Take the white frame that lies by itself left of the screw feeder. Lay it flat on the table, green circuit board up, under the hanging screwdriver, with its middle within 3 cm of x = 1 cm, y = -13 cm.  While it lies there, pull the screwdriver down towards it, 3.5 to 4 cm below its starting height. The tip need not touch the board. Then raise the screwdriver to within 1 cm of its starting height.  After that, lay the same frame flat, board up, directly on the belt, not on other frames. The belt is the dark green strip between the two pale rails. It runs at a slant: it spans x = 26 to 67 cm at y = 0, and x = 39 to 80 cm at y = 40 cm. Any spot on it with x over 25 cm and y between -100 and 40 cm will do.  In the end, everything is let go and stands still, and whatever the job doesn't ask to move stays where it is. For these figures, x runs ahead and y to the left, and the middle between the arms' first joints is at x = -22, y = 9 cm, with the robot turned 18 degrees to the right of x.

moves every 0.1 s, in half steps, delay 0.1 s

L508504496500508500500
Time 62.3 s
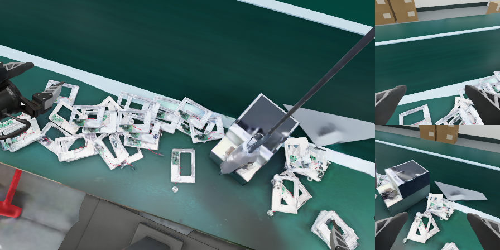C573 R581655249491556582599498512083e524636153 L421657326542557571585501448083e398646206

L516508492499514502500
L533518480495532504500
L552526472495548504500
L559534467492558507500
L565538462491564508500
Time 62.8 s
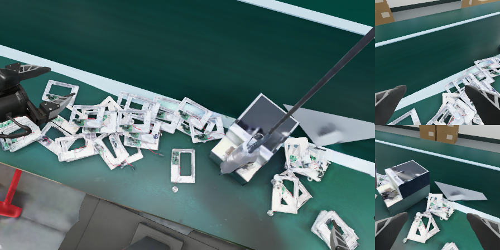C573 R581655249491556582599498512083e524636153 L430660321559560554567502426083e388643211

L567538463494566508500
L568538462494568508500
L566538460495568509500
L565538462497566510500
L567538463498566509500e474464612
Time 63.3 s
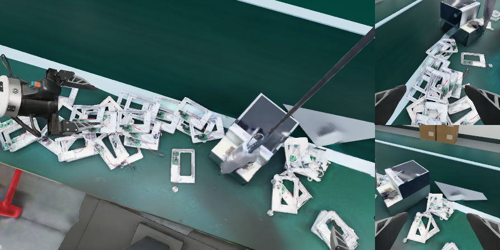C573 R581655249491556582599498512083e524636153 L449670310574567508510501400083e375637231

L564536466500566510500e489464618
L560538466501566511500
L564536466503568510500
L561530471504560508500e557496590
L554526476505552506500e553488579
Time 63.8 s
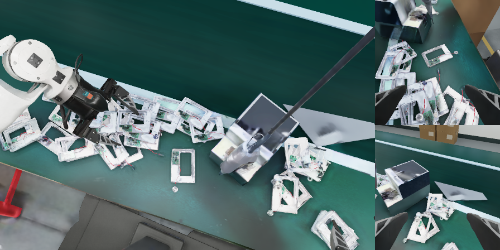C573 R581655249491556582599498512083e524636153 L466679300559573465449500414083e379633258

L534518483504536505500
L521512489500522503500
L508506496502510501500
L504502498e498492509
Le495492506
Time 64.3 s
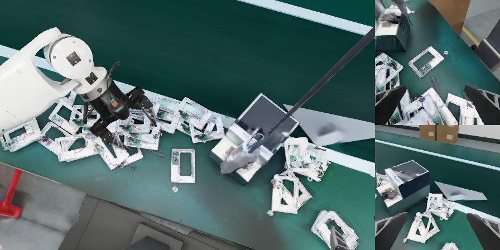C573 R581655249491556582599498512083e524636153 L473683296547576454430500428083e387632269

hold
hold
hold
L507506498500506500460
L515512494499514502460
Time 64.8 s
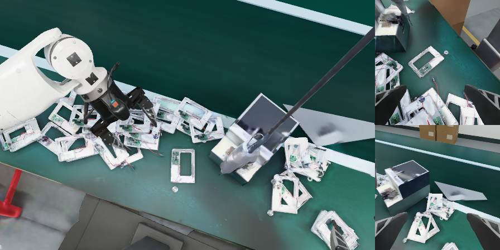C573 R581655249491556582599498512083e524636153 L473683296547576454429500429075e388631270

L531530483502534504470
L543546480505550504489e567472567
L554556476505560504500
L556562480506566505500
L552558479506562505500
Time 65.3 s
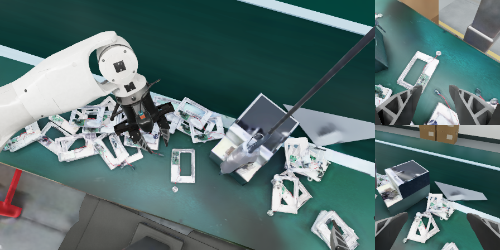C573 R581655249491556582599498512083e524636153 L484693290523578442407501464039e404627282

L543552488508552503500
L527538491506536502500
L516524495503522502500
L504512501502508504500e527484508
Le507488508
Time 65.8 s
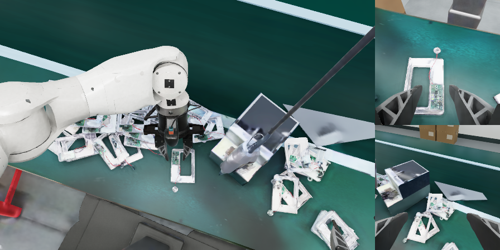C573 R581655249491556582599498512083e524636153 L493703287500581441400500500039e428623287

L496502505
L498502503
hold
hold
hold
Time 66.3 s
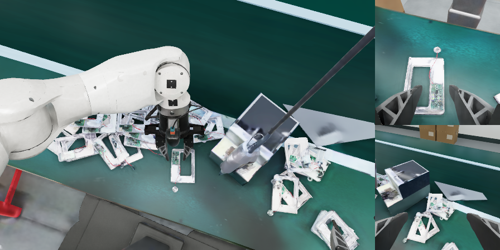C573 R581655249491556582599498512083e524636153 L493703287500581441400499500039e429621288

hold
L499508494
L500516487
L498524486
L499528489e509490505
L499520494e511482511
L495512504
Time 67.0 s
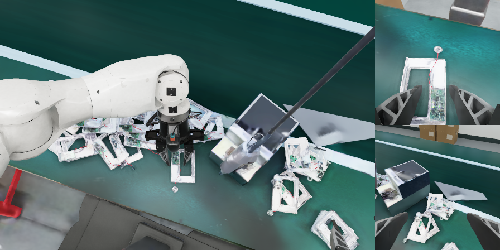C573 R581655249491556582599498512083e524636153 L493708285500581441400500499039e429621288

L502504501
hold
hold
hold
hold
L500502497500502500461
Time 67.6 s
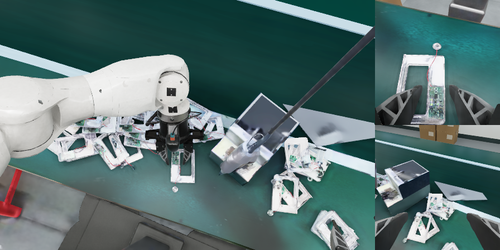C573 R581655249491556582599498512083e524636153 L493709285500581441400499499039e430620289

L498502499500502500461
L498500499500500500477
L499500502500500500478e499490507
L499500502500500500478e501490506
L498500503500500500478
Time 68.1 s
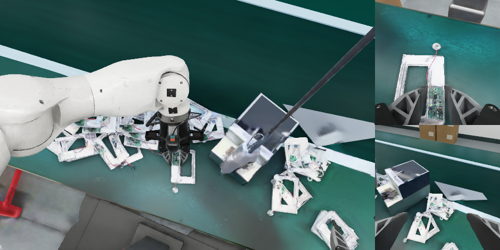C573 R581655249491556582599498512083e524636153 L493709285500581441400500500023e431620289

hold
hold
hold
hold
hold
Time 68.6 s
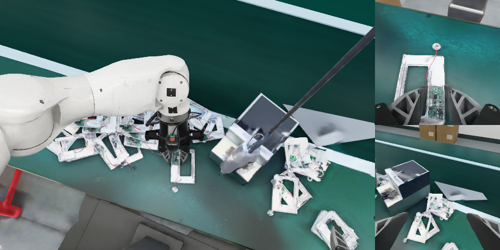C573 R581655249491556582599498512083e524636153 L493709285500581441400500500023e430619289

hold
R492500504502496501500 L505496496501492498490
R485498509503494502500 L512492491501486498490
R468498521509484505500 L523482480500472500490
R454496530514476508500e519488492 L535476471500458500490e451490510
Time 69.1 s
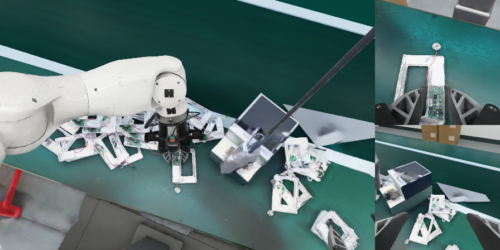C573 R579654251488554583599499516083e525636154 L494708284505581442400500490023e427619290

R436496539516470515500e532486492 L535484464498454499490e448496505
R424502542515464517500 L534492463498454499490
R418500547516460518500 L536496460498452499490
R418496550517458521500e558496520 L538496461498450499490
R418494550514458524500e570490521 L539496460498450499490
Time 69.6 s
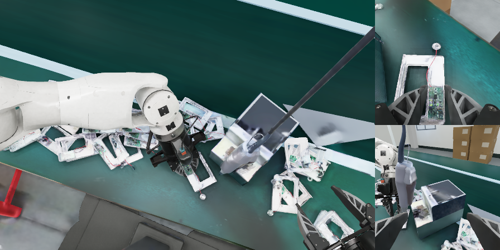C573 R561652262455537581589507546083e533636156 L504706277531581451415500447023e414621289

R419500546510460523500 L538496461498452499490
R431500540508464519500 L535494461498456499490
R446498534508470516500e559492536 L531496466498458499490e475544458
R464496523504480511500e553480516 L524506473498470499490e485542461
R477504513499488507500 L514516478498482499490
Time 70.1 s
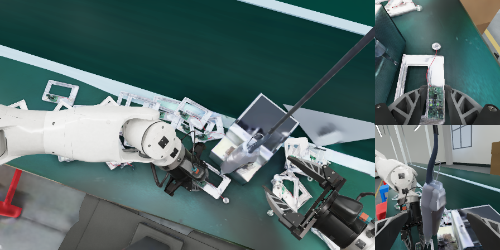C573 R543651272427519565568516572083e548635164 L512706270549581468445500416023e406629282

R489502507500494503500 L509514492501492498490
Re523478493 L505508494
Re521478489 L504504498
R498506496 L502502497
L502500497
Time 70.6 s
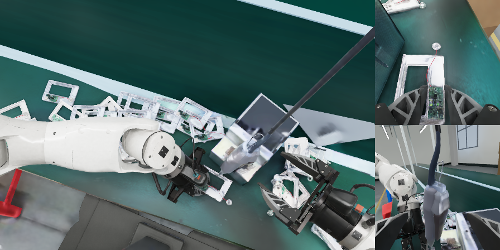C573 R541651273424518562565517575083e553631165 L514709268551581471450500413023e406632278

hold
hold
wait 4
R492504507 L500500500500500500516
R483508515 L500500500500500500516
R461512530 L500502500499500502513
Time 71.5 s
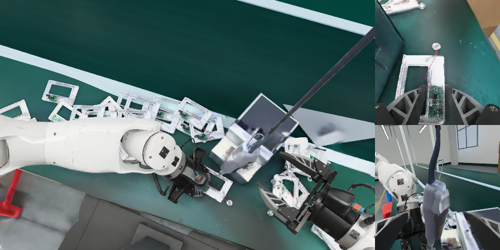C573 R541652274424518562565517574083e553632165 L514709268551581471450500413030e406632278

R446516544e502508517
R446512539e504508518 L497498500
R457508530 L497496500
R469504524 L500496500
R475502519 L500496500
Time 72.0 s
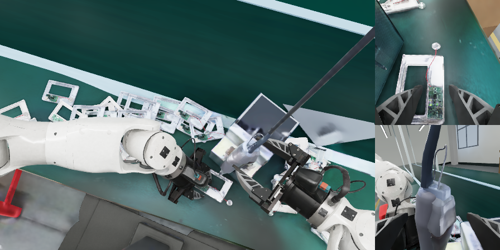C573 R530656282424518562565517574083e553634169 L514709268551581471450500413038e406632278

R487500510
R495498504
hold
hold
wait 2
R500500500500500500460
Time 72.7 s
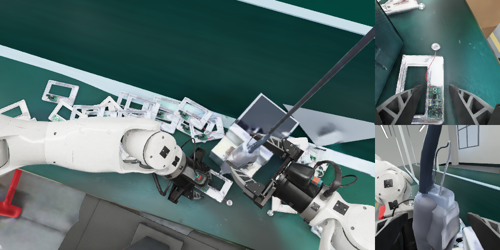C573 R527656284424518562564517575083e553635170 L514708268551581470450500413038e406632278

R502500501500500500460
R502500501500500500460
R500500500500500500460
R500500500500500500460
R500500500500500500460
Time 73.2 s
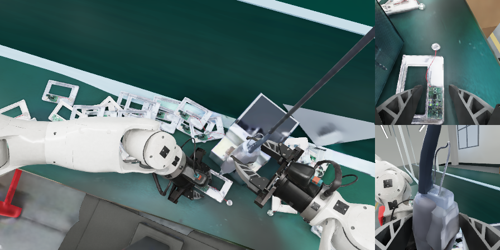C573 R528656284424518562565517575056e553635170 L514708268551581470450500413038e406632278

R500510500
R500518500
R498530499
R498536499
R500534497
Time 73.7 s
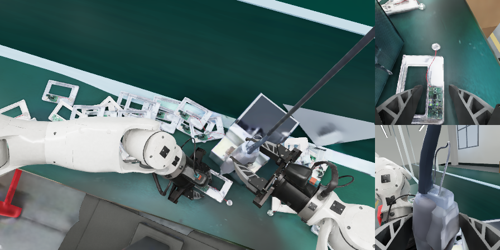C573 R528660285424518562565516574056e552636171 L514708268551581471450500413038e406632278

R500528497
R500522500
R500516500
R500508500
R498504499
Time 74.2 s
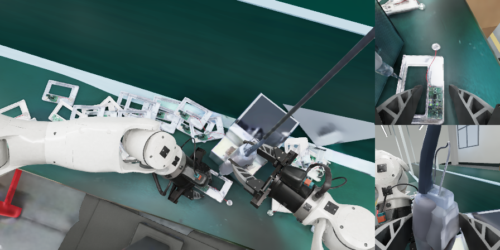C573 R528665284424518562565516575056e551637172 L514708268551581471450500413038e406632278

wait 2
R498492499 L500502500
R498484499
R503466500 L500504500
R504454501 L500504500
R503458502
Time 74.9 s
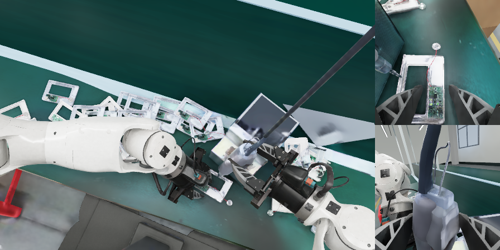C573 R527661284423518562564517575056e552636171 L514708268551581471450500413038e406632278

R502470501
R503484500
R503492500
R503496500
hold
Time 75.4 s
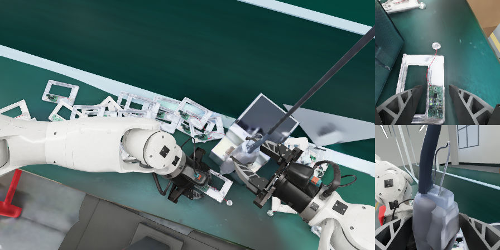C573 R527656284424518562565517574056e553635170 L514709268551581470450500413038e406632278

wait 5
R500500500500500500527 L500500500501500498462
R500500500500500500527 L500500500500500500462
R500500500500500500522 L498500499500500500477
R500502500500500500505 L499500502500498500478
L499500502500498500478
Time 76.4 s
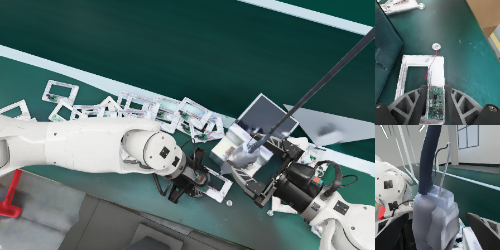C573 R528656284424518562565517574081e553635170 L514709268551581471450500413023e406632278

hold
hold
R508498493 L491490505
R515496487 L483480509
R539492470 L459464524500496500490
R557490456 L436454536500494500490
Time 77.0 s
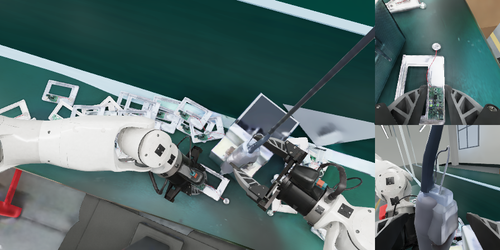C573 R530655282423517562564517575081e553634169 L510706269551581471451500413023e402630278

R567490450 L422452558501488498490
R565488449 L422452568500484497490
R548492464 L440466590501476498490
R532496479e521468483 L464478609501470498490e470492487
R513498490e523470487 L477492621501466498490e491506488
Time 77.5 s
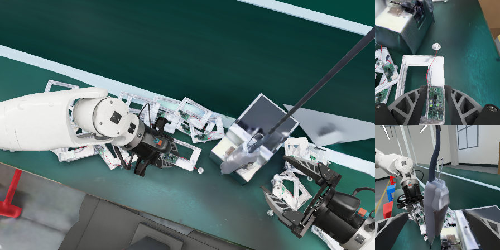C573 R544652271424517562564517575081e555629163 L492696288555581480466500406023e385622278

R504506495 L478502625500464500490
L483502626500464500490
L486500629500464500490
Re515480497 L484500627500464500490
Re519476495 L484500627502464501490
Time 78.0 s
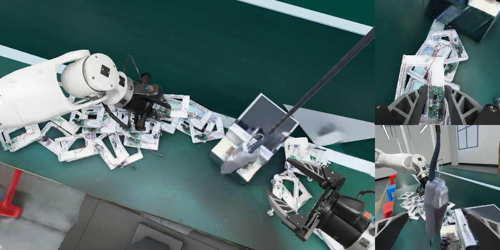C573 R545652270424517562565516575081e558625162 L487696320559581499498500400023e387623278

R500504497 L485502623502466501490e541518509
L486502619500466500490e547518511
L483532590498476499490
L483556570500488500490
Re515480497 L485564539
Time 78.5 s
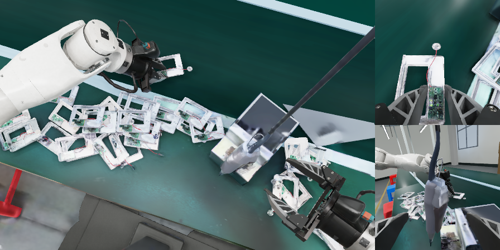C573 R545652270424518562565517575081e560623162 L484700349558581514524500403023e397626281

Re515478497 L488556521
L495538509
L500522503
L503508500
hold
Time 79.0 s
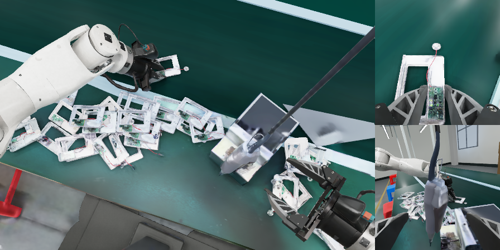C573 R545652270424518562565517575081e562621161 L482710353557581515526500403023e404627282

hold
hold
hold
hold
L503500500500500500516
L501500498500500500516
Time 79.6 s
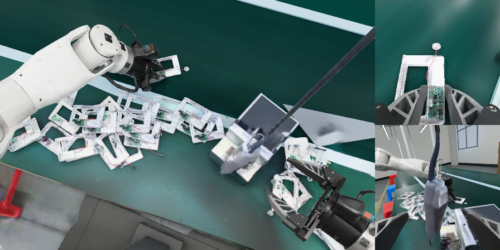C573 R545652270424518562565517574081e562620161 L482710353557581515525500403024e404627282

L500500500500500500512
hold
L497490500
L497478500
L488452499
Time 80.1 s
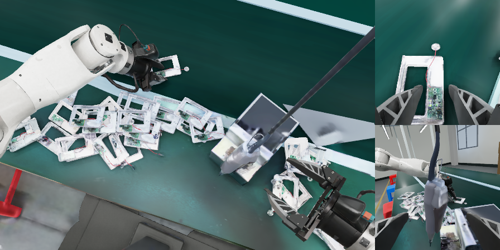C573 R545652270424518562565517574081e562620161 L482709353556581515525500403037e403627282

L481430495
L477422494
L477424490
L482444494
L490464497
